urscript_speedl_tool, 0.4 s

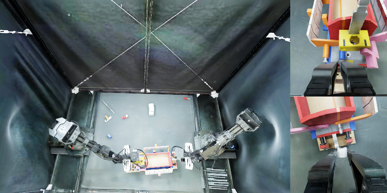R 251 1121 125, -43 90 5, 12 1 99, 16. L -26 1154 117, 67 74 4, 8 -1 -100, 0. Camera 1235, 2 89 45, 100 -2 0

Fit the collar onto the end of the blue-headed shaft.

speedl(in_tool([0.010, 0.005, 0.036, 0.14, -0.02, -0.32]), a=5) # right
rq_move(255) # right
speedl(in_tool([0.000, 0.000, 0.000, 0.00, 0.00, 0.00]), a=5) # left
rq_move(255) # left
